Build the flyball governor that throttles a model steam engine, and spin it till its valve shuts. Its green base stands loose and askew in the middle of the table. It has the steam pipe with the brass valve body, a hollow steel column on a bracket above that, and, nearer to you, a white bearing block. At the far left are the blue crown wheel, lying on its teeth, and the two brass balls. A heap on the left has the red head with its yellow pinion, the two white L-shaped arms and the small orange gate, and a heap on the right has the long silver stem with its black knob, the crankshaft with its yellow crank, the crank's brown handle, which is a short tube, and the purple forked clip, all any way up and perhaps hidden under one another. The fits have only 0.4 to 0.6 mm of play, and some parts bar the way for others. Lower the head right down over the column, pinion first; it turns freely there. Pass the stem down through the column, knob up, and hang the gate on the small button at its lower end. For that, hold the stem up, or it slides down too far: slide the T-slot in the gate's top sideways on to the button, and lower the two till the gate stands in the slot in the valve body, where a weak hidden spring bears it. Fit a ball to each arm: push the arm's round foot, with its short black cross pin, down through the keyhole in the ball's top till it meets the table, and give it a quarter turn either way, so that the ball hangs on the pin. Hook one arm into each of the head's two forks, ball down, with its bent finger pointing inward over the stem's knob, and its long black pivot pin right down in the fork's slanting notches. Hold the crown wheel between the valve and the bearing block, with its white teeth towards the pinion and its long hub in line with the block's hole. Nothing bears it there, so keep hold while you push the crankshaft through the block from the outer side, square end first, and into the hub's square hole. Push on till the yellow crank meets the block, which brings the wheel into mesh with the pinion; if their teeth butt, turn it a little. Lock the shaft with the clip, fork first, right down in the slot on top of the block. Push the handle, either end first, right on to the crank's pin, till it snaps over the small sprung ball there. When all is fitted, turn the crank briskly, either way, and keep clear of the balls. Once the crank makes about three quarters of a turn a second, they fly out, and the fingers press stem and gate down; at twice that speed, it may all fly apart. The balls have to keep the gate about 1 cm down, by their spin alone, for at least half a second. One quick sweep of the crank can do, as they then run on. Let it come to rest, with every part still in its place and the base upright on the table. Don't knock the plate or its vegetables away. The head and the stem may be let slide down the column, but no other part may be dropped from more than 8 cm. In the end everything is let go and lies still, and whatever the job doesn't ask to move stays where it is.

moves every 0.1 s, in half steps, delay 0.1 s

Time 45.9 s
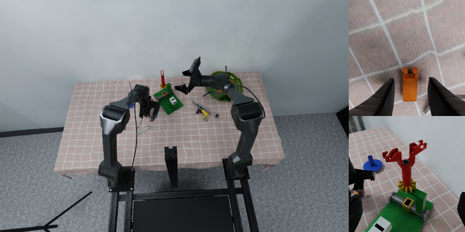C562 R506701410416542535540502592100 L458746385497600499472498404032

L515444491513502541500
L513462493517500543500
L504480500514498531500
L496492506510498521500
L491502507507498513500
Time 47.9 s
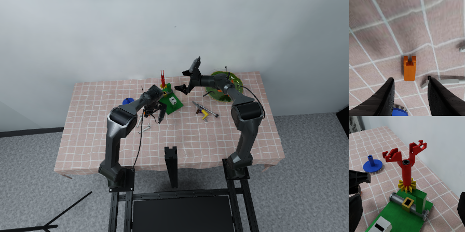C562 R506701410416542535540502592100 L460742385470595509471500404032

L490534503
L490532503498498494500
L490520503
L490516501
L492514501
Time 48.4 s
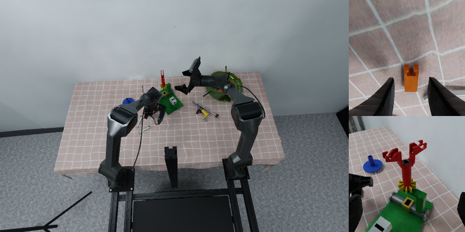C562 R506701410416542535540502592100 L459748385472596509471501404032

L492518501
L492518501
L490520501
L492514499
L492508499
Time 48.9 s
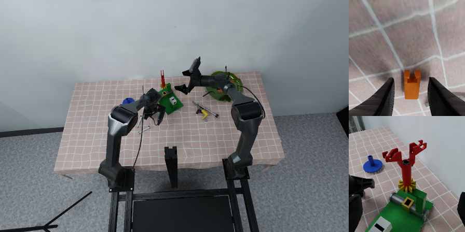C562 R506701410416542535540502592100 L458751386472596509471501404032

L494504500
L494502500
L494502500
L494502500
L496502500
hold
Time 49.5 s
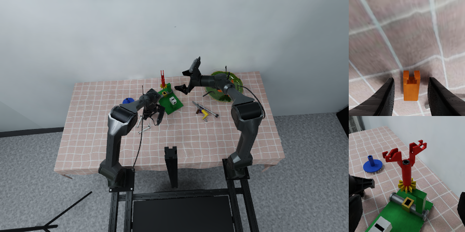C562 R506701410416542535540502592100 L457752386473596508472500404032

hold
hold
L500500500500500500467
L500500500500500500467
L500500500500500502481
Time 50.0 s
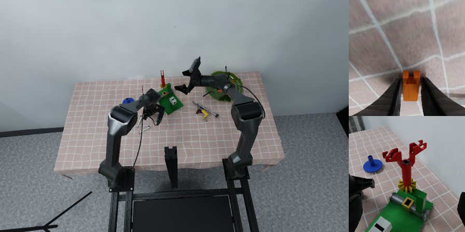C562 R506701410416542535540502592100 L457752386473596508472500404015

L500500500500500502485
L500500500500500500485
L500500500500500500485
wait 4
L504486498
L508472497
L508450497
L508430499
L510416499
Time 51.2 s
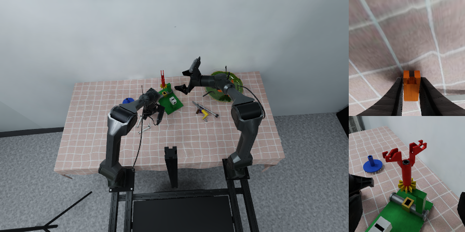C562 R506701410416542535540502592100 L457748385472596507473499404015

L510412499
L508436499
L508460499
L506476498
L506482498
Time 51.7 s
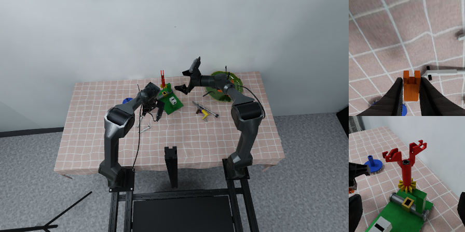C562 R506701410416542535540502592100 L457739385472596507473499404015

L508482499
L508482499
L506484500
L504490500
L502496500
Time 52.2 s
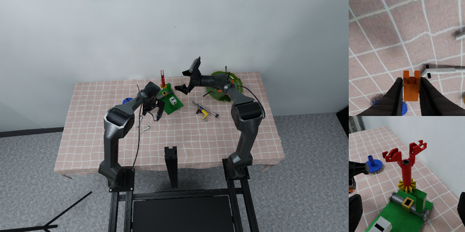C562 R506701410416542535540502592100 L458737385472596508472500404015

hold
hold
hold
R520514496497502492460 L504494504499492490490
R543528491493504485460 L507490509500482478490
R560542483489504481460 L511484515500474470490
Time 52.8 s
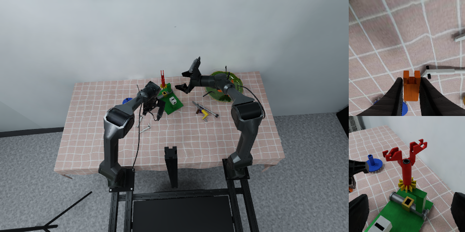C562 R507703409417545534539501592067 L460736385477597507475501403015

R576548482488508477470 L508480521503468466490
R580546478488508477482 L510474527503466464490
R578544476488508477494 L512472529505466462490
R578544474488508477500 L511466535505466462490
R578544474486508477500 L511464537507466462490
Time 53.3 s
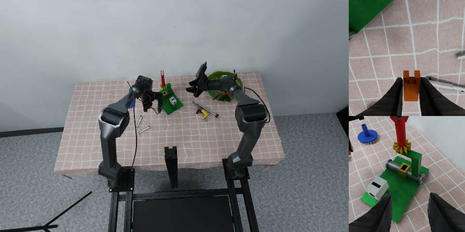C562 R521713405426559533543503590037 L462731389499600504496504400015

R579542470486508477500 L509458541509466461490
R581542470486508477500 L509454543509466461490
R579540466486508479500 L506448549511466461490
R577540464486508479500 L504444552511466461490
R575538460486508479500 L500438554513464461490
